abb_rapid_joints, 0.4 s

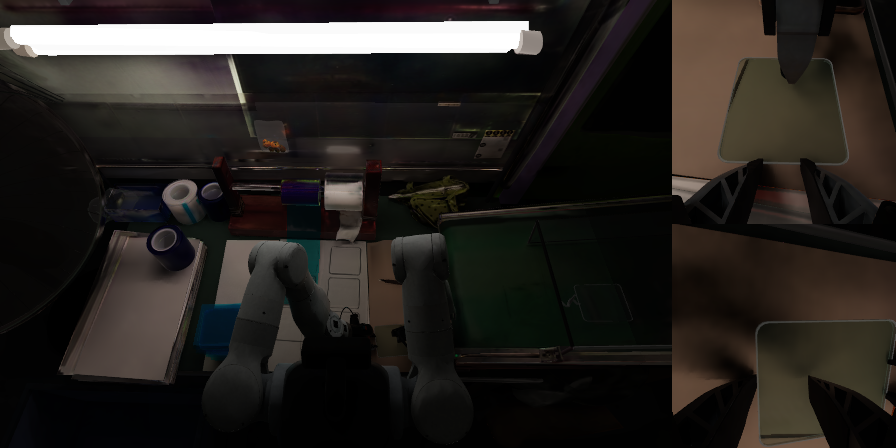R joints -153 96 74 -124 -8 9 -27, 244 -214 20, -2 17 -98, -11 98 17, 39. L joints 167 100 -111 -113 -103 -24 18, 234 -104 14, 7 -64 -76, -99 -11 0, 29. Camera -100 -18 1278, 53 3 -85, 3 -100 -2
T_ROB_R: MoveAbsJ [-152.7,95.9,74.4,-123.8,-7.9,9.1,-26.7], vmax, fine, tool0;
T_ROB_R: g_MoveTo 38.7;
T_ROB_L: MoveAbsJ [167.1,100.5,-111.0,-112.6,-102.6,-24.5,18.5], vmax, fine, tool0;
T_ROB_L: g_MoveTo 29.2;

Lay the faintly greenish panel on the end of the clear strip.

T_ROB_R: MoveAbsJ [-149.1,97.1,75.2,-126.2,-7.6,7.6,-26.8], vmax, fine, tool0;
T_ROB_R: g_MoveTo 39.6;
T_ROB_L: MoveAbsJ [164.7,100.4,-113.2,-114.1,-104.3,-23.1,17.8], vmax, fine, tool0;
T_ROB_L: g_MoveTo 30.0;
